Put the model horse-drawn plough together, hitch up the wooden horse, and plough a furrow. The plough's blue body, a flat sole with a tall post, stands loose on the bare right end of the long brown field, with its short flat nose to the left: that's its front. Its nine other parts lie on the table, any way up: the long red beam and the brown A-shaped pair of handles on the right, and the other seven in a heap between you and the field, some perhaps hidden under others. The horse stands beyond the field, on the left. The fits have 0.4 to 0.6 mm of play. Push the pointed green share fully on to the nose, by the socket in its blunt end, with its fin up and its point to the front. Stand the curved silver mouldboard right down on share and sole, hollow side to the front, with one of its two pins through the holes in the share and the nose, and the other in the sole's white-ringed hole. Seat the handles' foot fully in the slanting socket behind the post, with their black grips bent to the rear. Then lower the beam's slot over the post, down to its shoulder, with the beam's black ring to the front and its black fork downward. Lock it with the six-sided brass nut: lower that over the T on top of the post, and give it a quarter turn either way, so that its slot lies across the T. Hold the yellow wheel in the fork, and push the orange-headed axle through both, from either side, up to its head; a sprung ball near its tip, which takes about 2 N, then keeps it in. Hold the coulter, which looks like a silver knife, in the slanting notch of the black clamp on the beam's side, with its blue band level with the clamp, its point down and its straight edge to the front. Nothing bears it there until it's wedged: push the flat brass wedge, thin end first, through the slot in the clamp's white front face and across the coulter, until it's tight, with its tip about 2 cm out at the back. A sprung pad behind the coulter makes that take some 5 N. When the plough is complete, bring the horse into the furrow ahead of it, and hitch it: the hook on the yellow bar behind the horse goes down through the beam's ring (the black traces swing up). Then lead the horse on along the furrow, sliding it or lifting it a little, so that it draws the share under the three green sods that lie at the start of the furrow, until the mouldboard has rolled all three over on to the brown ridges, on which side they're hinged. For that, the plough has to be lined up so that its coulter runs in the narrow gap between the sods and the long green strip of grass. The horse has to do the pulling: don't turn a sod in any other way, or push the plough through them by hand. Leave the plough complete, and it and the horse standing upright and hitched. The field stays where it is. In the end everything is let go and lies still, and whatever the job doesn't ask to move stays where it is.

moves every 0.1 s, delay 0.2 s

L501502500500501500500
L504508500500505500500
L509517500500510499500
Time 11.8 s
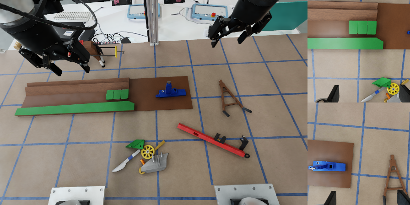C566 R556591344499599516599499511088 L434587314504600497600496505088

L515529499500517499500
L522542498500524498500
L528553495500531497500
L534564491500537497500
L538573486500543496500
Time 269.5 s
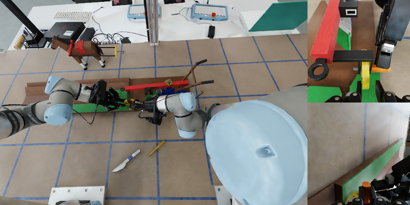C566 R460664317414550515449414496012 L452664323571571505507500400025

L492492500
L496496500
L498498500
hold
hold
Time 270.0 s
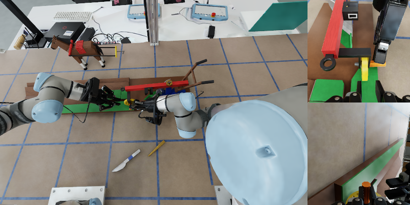C566 R460664317415550515449414496012 L447658322571571505508500400025

R500500500500500500516
R500500500500500500516
R500500500500500500516
R500500500500500500516
R500500500500500500511
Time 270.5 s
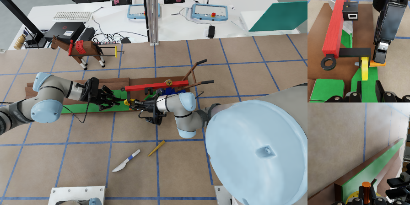C566 R460664317415550515449414496014 L446658322570571505508500400025

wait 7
R515490493
R531479486
R533477486
R531479488
R524484491
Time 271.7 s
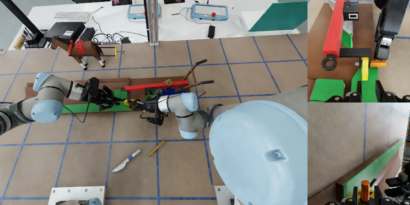C566 R463663316415550514449414496028 L446658322570571505508500400025

R518488494
R514491496
R511492497
R510494498
R509494498
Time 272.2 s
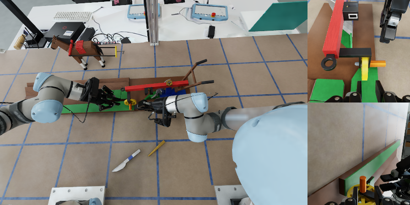C566 R470658313415550514449414496028 L447658322570571505508500400025

R508495498
R507495499
R506496499
R506496499
R505496499
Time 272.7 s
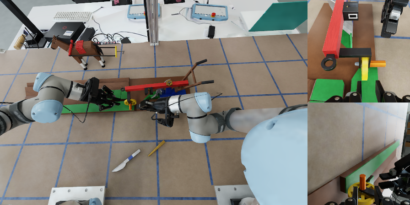C566 R473656313415550514449414496028 L447658322570571505508500400025

R505497499
R505497499
R504497499
R504497499
R504497499
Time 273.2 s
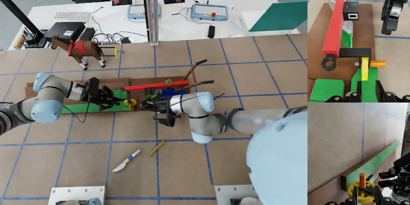C566 R474656313415550514449414496028 L447658322570571505508500400025

R504497499
R504497499
R504497499
R504497499
R504497499
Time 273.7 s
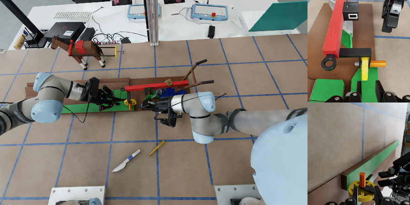C566 R475655313415550514449414496028 L447658322570571505508500400025

R503498499
R502498499
hold
hold
hold
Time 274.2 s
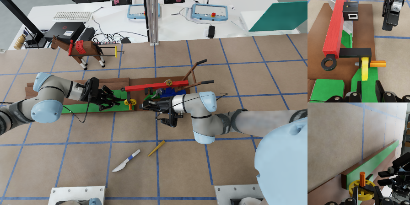C566 R476654312415550514449414496028 L447658322570571505508500400025

R499501498498501500500
R496504494493502499500
R491510487484504496500
R486517478475507492500
R482523467466510488500
R481527455459512484500
R481530443454515480500
R484531433452517475500
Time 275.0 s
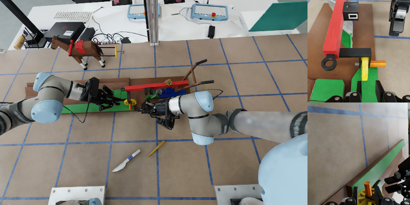C566 R474658307418556509445418515028 L447658322570571505508500400025

R489529424452518471500
R496526418454519468500
R502522416457518467500
R508517419462517467500
R512512426468515469500
